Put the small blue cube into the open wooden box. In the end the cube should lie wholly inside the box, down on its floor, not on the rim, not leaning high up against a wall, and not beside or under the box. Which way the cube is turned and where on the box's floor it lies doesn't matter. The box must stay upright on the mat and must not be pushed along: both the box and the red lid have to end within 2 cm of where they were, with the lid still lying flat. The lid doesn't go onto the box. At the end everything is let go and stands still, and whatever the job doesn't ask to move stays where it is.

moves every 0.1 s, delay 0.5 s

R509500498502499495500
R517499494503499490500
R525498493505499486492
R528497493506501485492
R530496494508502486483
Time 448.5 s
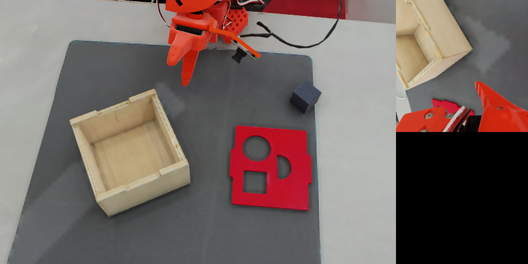C564 R492619321483583446520556580115

R530496496510504487488
R531494497511505489480
R532494498512506491486
R533495500513507493477
R533496502514509495484
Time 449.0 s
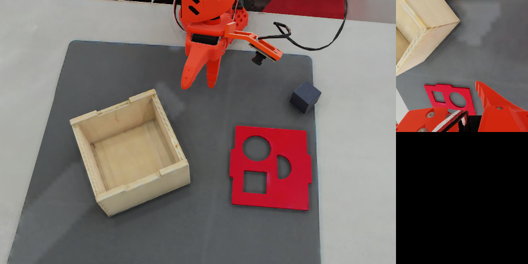C564 R502619320500590457532541585107

R533498504514510498477
R532499505512510500485
R520500504506505500490
R516502504505505501500
R517503504506509502500
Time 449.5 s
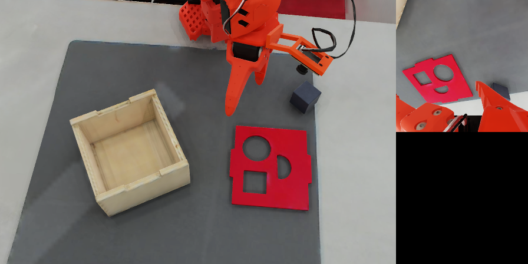C564 R517617320512597477550515585077

R518503504505508502500
R512501502502504501500
R509502502502503501500
R509502503502504501500
R509502503502503501500
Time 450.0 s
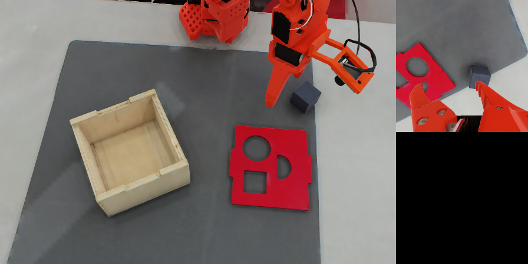C564 R529617322508599493563501577058

R508502502502502501500
R508502502501502501500
R508502502501503501500
R508502502501503501500
R505501501
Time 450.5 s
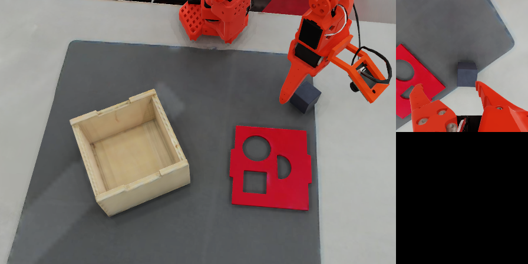C564 R534619324503600499570498571058

R503499500
R502499499
R502499499
R502499499
hold
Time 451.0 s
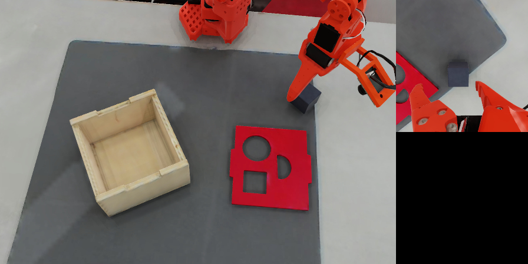C564 R537620325500600502573499568058

hold
hold
hold
R501508500
R501515500
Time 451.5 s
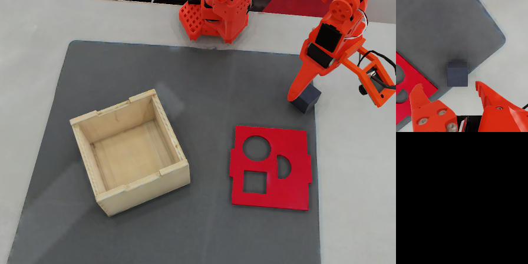C564 R537620325500600502573499568058

R500514501
R498512501
R498511500
R497510501
R496508500501500501483
R495506497501500501483
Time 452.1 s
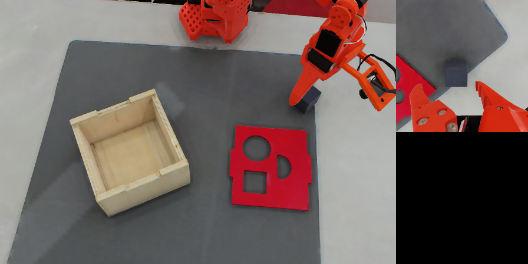C564 R538623325501600501573499568058

R494506496500500501489
R494505497
R496503499500500501460
R496502498500500501460
R497502498500499500470
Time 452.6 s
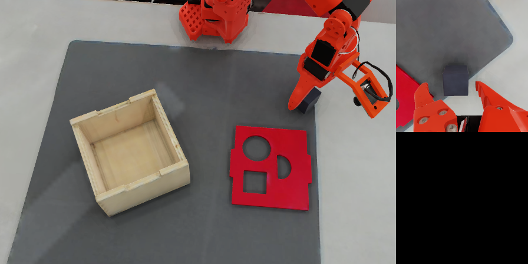C564 R538627325501600501573499568048

R497502499500500500473
R497502500501500501473
R497502500501500501473
R497502500
R497502500
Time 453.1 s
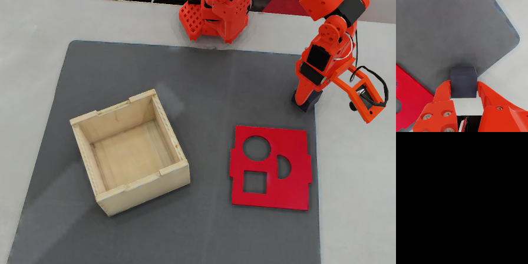C564 R537628324501600501573499568028

R498501500
R498501500
R498501500
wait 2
R496485499500499499490
R493469498499499499490
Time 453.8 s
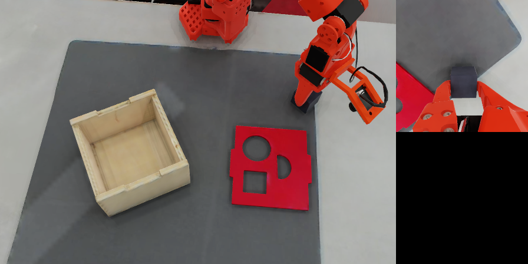C564 R536628324501600501573499568028

R483459492496495497490
R475457485494491495490
R470469484494493496490
R471480484494493497490
R470485486494493498490
R469486486494493499490
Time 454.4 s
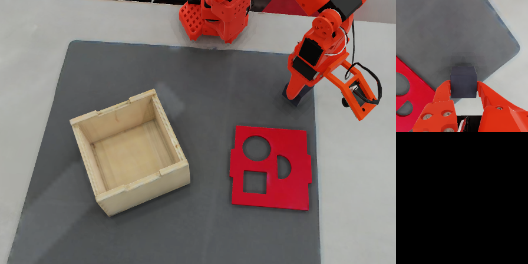C564 R532623324498600504572499570028

R469487486494493500490
R468488485494493501490
R468489486494492501490
R468490486495492502490
R467491486496492503490
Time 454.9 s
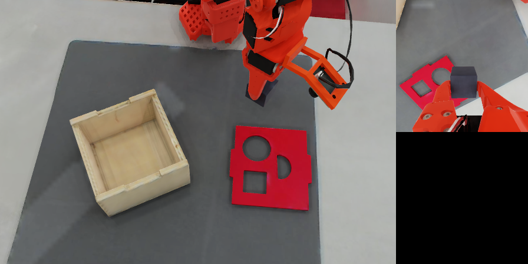C564 R516612317502600499560500580028

R467492486496492503490
R467494486496491504490
R467495486496491504490
R468502486499490503490
R470509487501488502490
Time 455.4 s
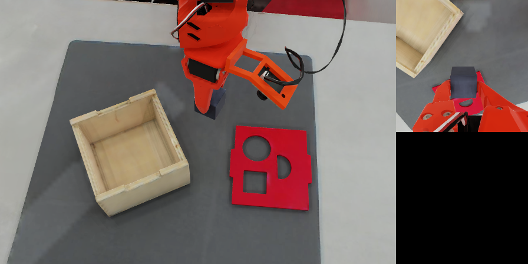C564 R499608310501600492546507588028

R479508490501491502490
R490514494501496500490
R496520495501496500490
R498521497502496499490
R499517498
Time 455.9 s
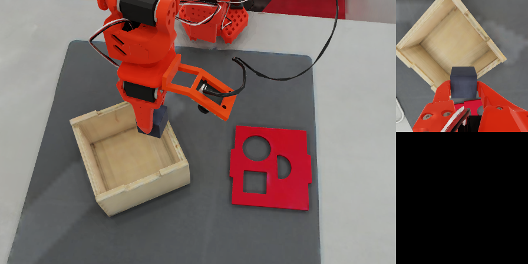C564 R483609304498600492528508596028

R499508498500499500490
R500506498
R500506497499499500490
R501507498
R501505498500499500490
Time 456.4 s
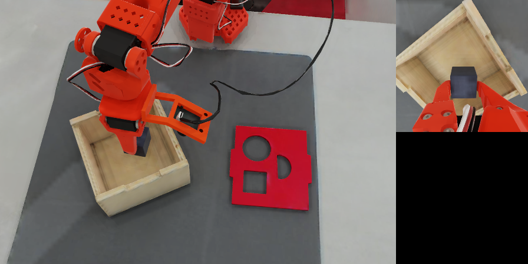C564 R478620302500600497521503598028

R500504498
R500504497500499500490
R500504497
R500503497
R501499496
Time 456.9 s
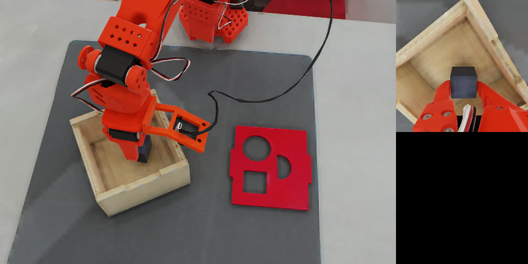C564 R478624302501600499520500598028

R500497496
R500497497
R500497497
R501497497
R501497497
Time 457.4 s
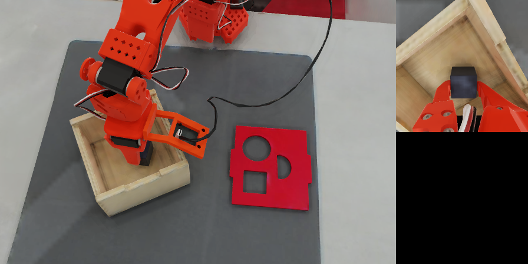C564 R478627302502600501520498598028

R501498497
R500498498
R500498499
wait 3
R500500500500500500514
R500500501500500500512
R500500501500500500510
hold
R500487501500500500500
R501474501498500501500
R502463504495500502500
R503460507494500503500
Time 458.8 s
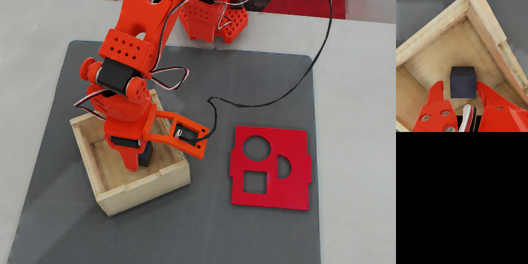C564 R477627302502600501520499598037

R506463513493500503500
R509468519493500503500
R506482513496500502500
R502495504
R501500502
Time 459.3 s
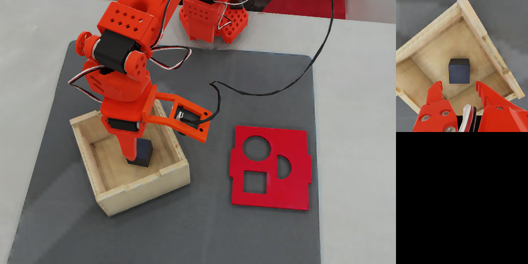C564 R478615304500600497520503598038

R501501502
R501501502
hold
hold
hold
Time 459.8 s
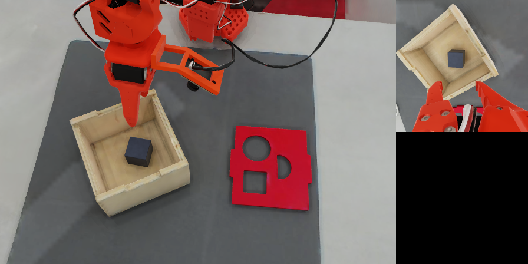C564 R480606307495599487519513597038

hold
hold
hold
hold
hold
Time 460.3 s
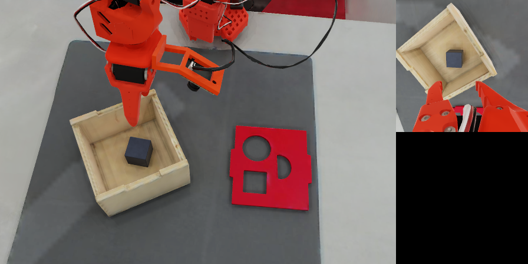C564 R480606308496599489520512597038

hold
hold
hold
hold
hold
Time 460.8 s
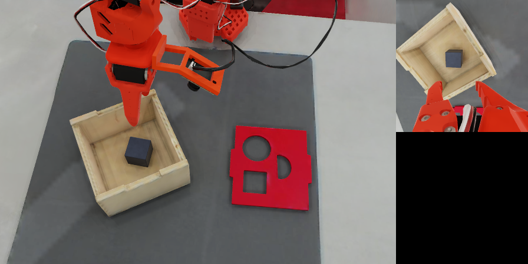C564 R480606308496599489520512597038

done
